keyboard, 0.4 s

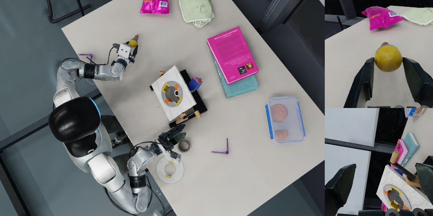R 78 1013 160, 83 -2 55, 11 99 -13, 83. L -137 1157 578, 36 26 90, 92 8 -39, 39. Camera 1229, 0 97 24, 100 0 0

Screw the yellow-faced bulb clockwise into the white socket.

L> d8 r26 s25 i5 e11 j11 x12
